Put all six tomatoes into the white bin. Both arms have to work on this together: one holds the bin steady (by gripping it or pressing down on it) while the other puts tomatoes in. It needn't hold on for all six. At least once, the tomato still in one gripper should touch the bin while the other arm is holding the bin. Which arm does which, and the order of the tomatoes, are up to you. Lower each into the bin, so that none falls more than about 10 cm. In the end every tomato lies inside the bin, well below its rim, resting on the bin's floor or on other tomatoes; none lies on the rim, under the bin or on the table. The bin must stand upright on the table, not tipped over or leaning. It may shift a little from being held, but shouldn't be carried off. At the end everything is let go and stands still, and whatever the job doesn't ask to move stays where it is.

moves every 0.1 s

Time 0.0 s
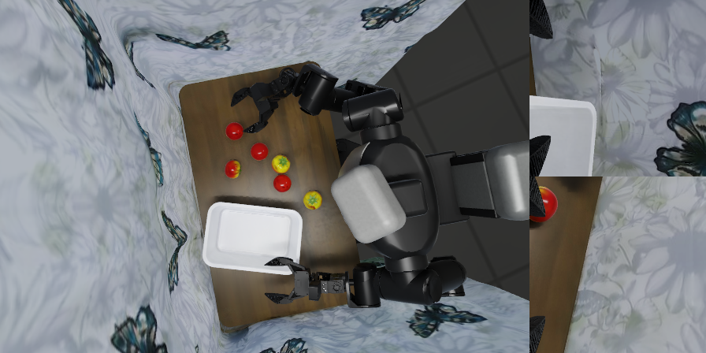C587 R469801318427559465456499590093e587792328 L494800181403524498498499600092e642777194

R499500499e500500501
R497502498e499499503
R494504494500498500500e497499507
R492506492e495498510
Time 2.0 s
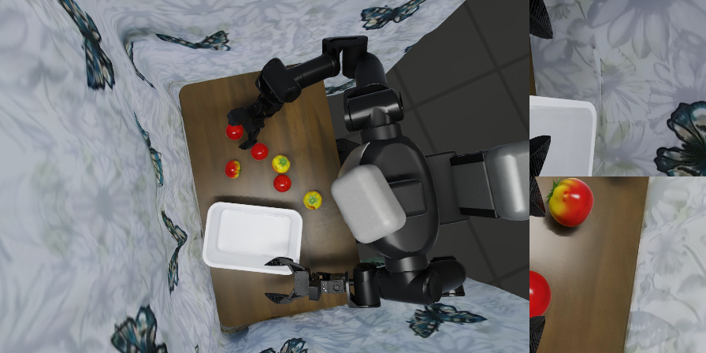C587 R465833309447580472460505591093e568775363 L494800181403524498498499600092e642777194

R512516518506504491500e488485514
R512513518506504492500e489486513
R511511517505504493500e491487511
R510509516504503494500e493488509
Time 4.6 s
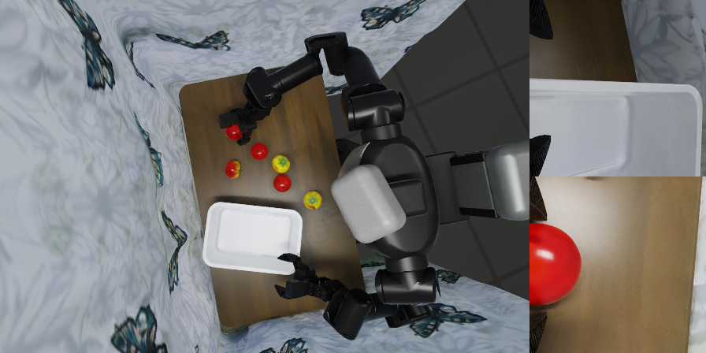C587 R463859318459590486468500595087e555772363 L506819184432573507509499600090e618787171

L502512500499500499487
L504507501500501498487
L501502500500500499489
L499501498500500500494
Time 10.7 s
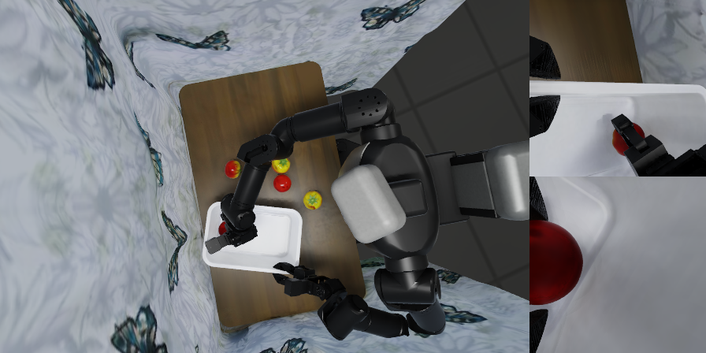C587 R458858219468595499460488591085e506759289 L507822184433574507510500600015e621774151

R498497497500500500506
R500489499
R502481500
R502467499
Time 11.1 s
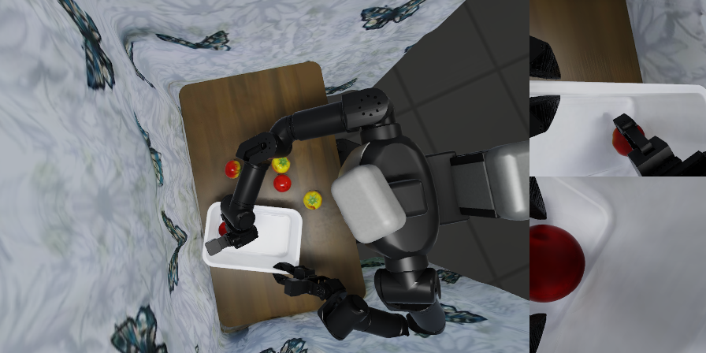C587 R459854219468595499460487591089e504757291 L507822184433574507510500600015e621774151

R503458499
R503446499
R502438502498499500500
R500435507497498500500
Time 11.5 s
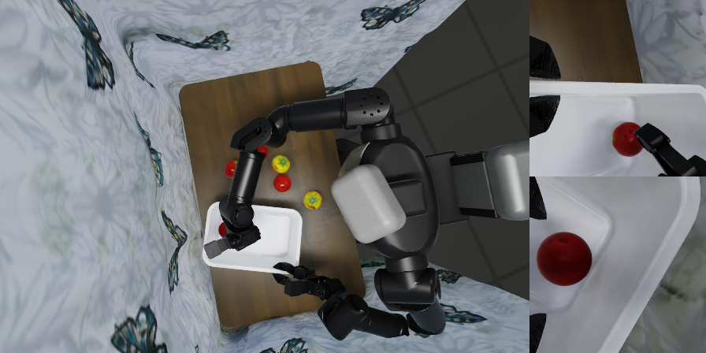C587 R462833220469595498459488591089e500752300 L507822184433574507510500600015e621774151

R499436512497498500500
R500443525497499500500
R502448535497499500500
R503464548497498500500e497477557
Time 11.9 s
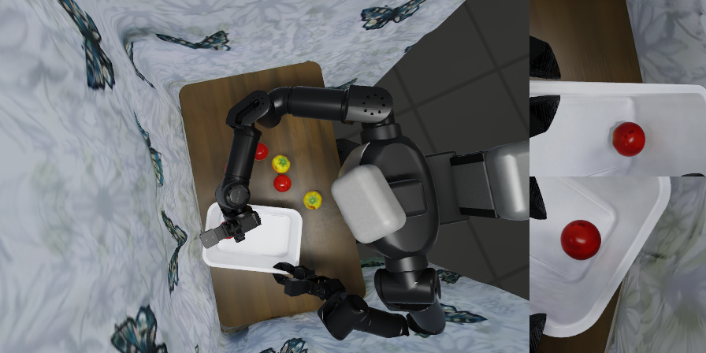C587 R463812232471595494457493590089e498745316 L507822184433574507510500600015e621774151

R505476554497498500500e503475562
R506494562499498500500
R509505560498498499500
R509519558498498499500
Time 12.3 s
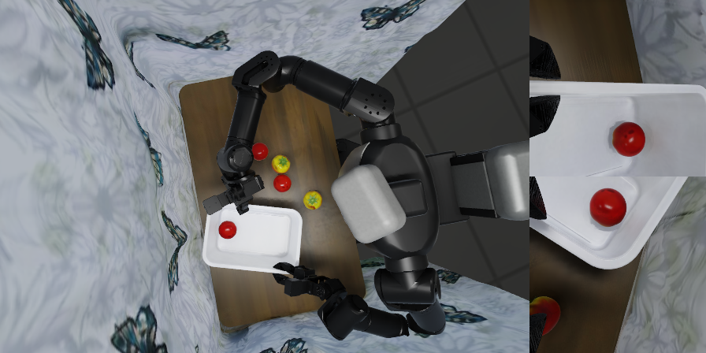C587 R466811255472595490454496589089e502740340 L507822184433574507510500600015e621774151

R507525555498499499500
R508534551499499498500
R506539548499499499500
R505542539
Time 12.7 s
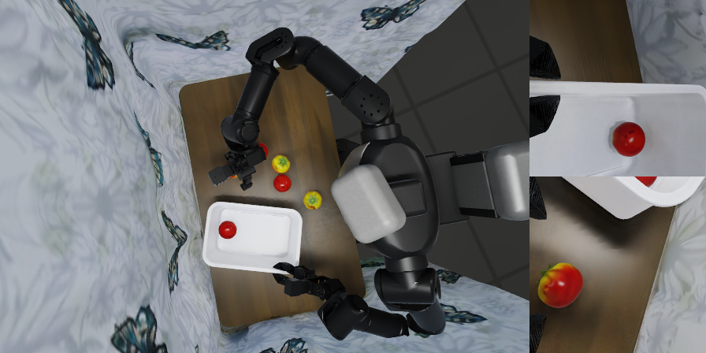C587 R468825274473595487452499587089e512742355 L507822184433574507510500600015e621774151

R504542533500500499500
R501536519
R497530512
R498516503
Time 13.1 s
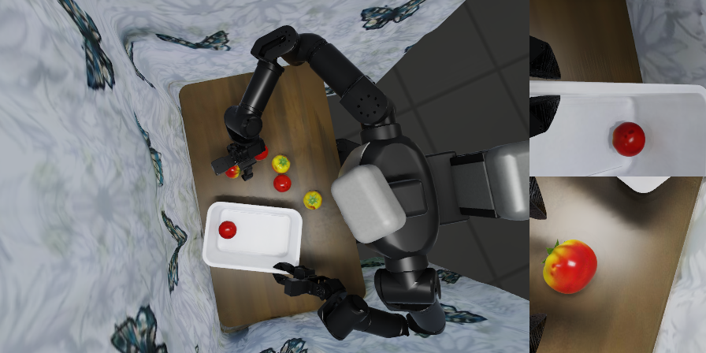C587 R468838281474596487451499587089e516745359 L507822184433574507510500600015e621774151

R500506501
hold
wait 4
R496509498
R493519496499500501500
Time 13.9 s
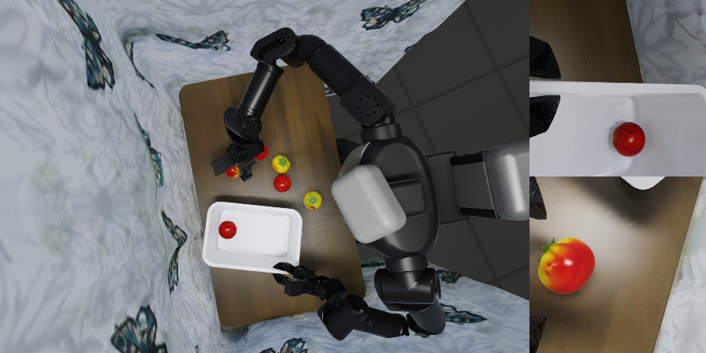C587 R466841281473595486452499587089e516746357 L507822184433574507510500600015e621774151

R493531495
R493537496
R494534496
R494528497
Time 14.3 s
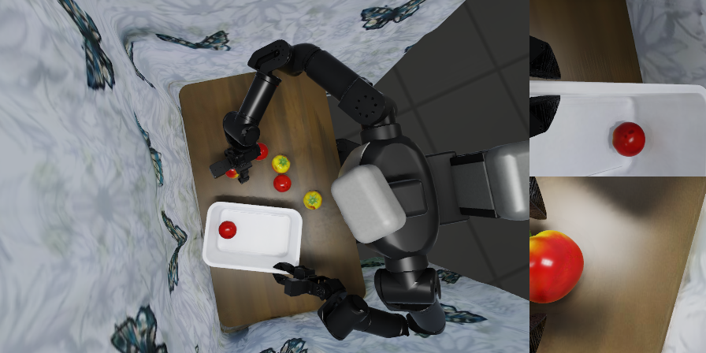C587 R463854279473595485451500587089e514752352 L507822184433574507510500600015e621774151

R496520498
R497514499e502510495
R499507500e503507498
hold
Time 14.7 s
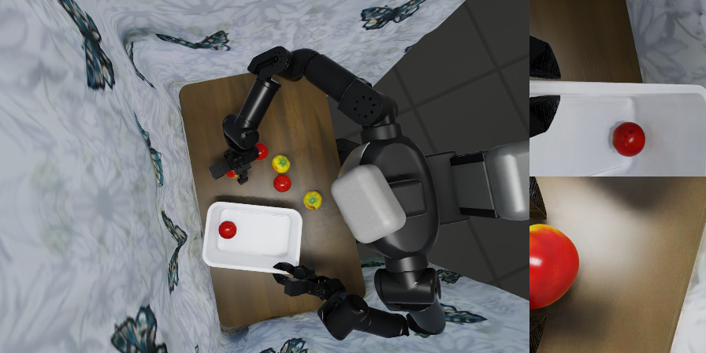C587 R462859278473595486451499587089e514755350 L507822184433574507510500600015e621774151

hold
hold
R499500500499500500494
R499500500499500500494
R499500502500501500487
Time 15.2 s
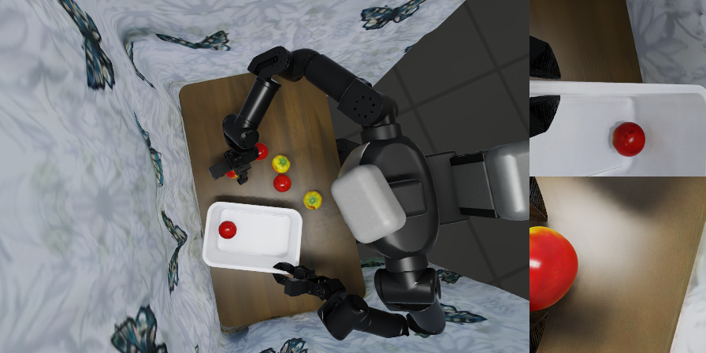C587 R462859278474595485451500587084e514755350 L507822184433574507510500600015e621774151

R499500502500501500487
R500498501500500500487
R501495500500500500487
R503484498500500500487
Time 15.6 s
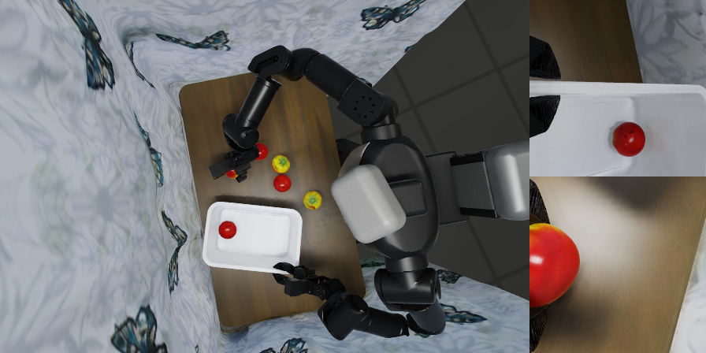C587 R463858278474595486452500588069e514754350 L507822184433574507510500600015e621774151

R504474496499500500487
R505461491500499500487
R508453488501499499487
R511445480501498498494
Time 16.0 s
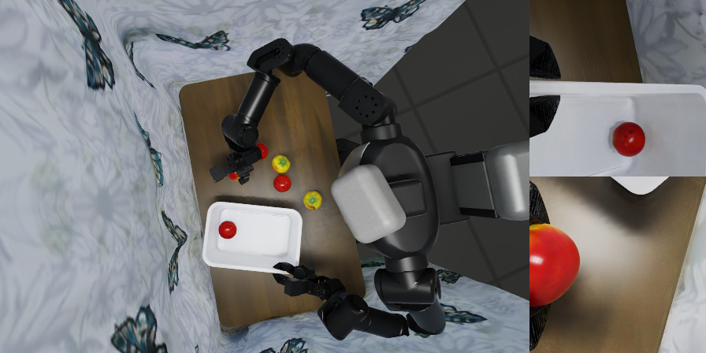C587 R467842275476596487451499587067e513750352 L507822184433574507510500600015e621774151

R513442478501497497494
R514441471501496497494
R515442469502497497504e483491481
R518446463502496496500e479490473
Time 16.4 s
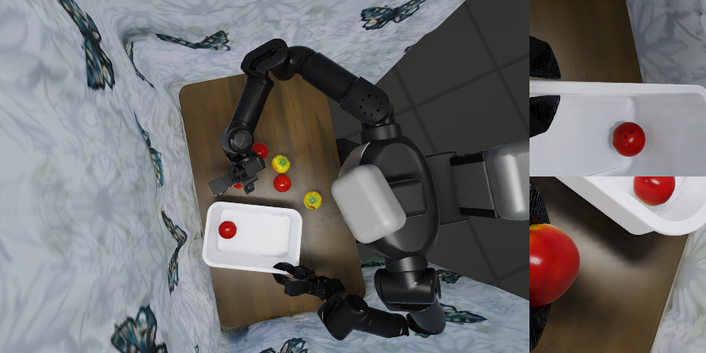C587 R474820266483598491449499586067e507744346 L507822184433574507510500600015e621774151

R519450458502496495500
R519460452503496495500
R520471447503496495500
R522488443503496495500e478482444
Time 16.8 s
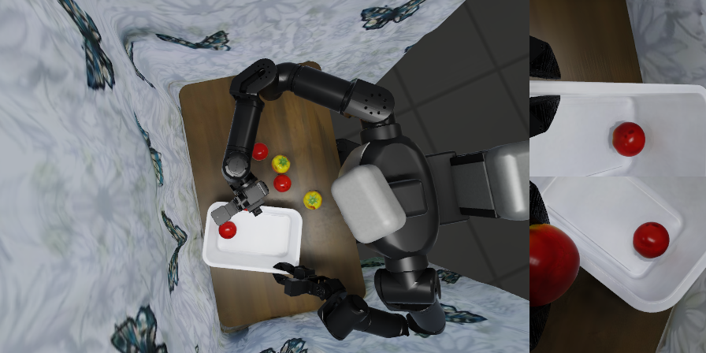C587 R483805246492599493445501583067e499740329 L507822184433574507510500600015e621774151

R522501441504497495500e482483440
R523518448505496496500
R525530452504496496500
R528544464503498495500
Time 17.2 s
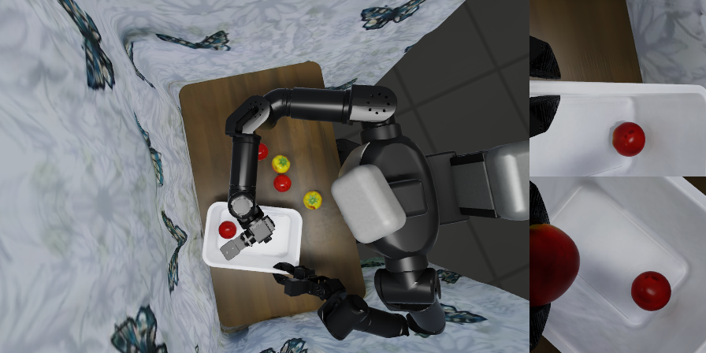C587 R492813225498600498441500581067e495739307 L507822184433574507510500600015e621774151

R531551473503498495500e505511463
R531557486503498496500e506512473
R526558493503498498500
R522557499
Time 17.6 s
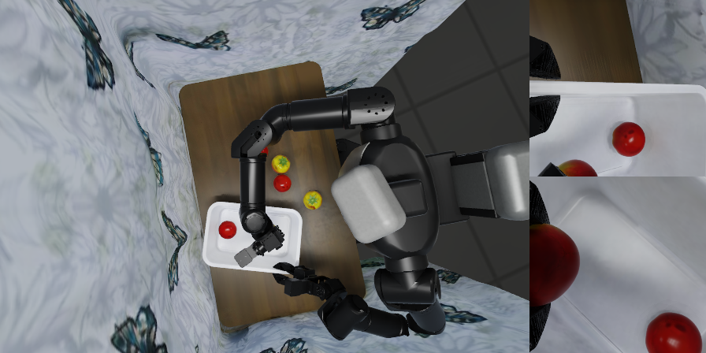C587 R503835218502600500440501580067e498746297 L507822184433574507510500600015e621774151

R519554501
R513545502
R510539502
R506529501
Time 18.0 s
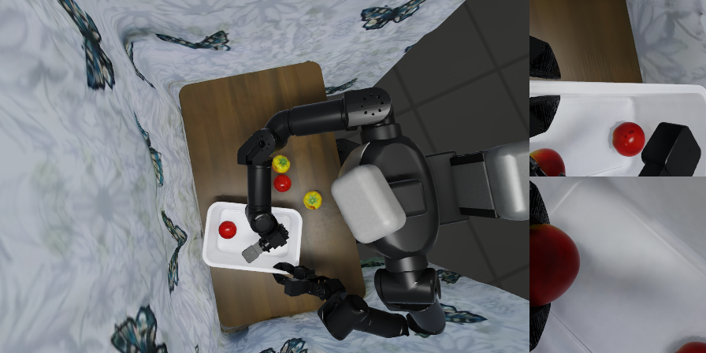C587 R507852219503600501440501580067e502754294 L507822184433574507510500600015e621774151

R504523501
R503516500e508514497
R503511500e508514499
R503505498500500500523
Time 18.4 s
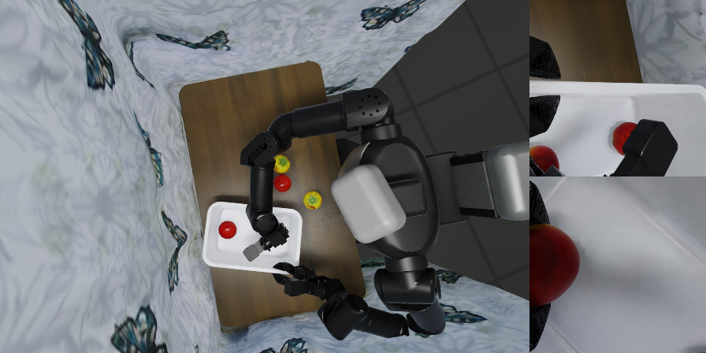C587 R507857219503600502439500580069e505759293 L507822184433574507510500600015e621774151

R503503499500500500523
R503501500500500500518
R501500500500500500507
hold
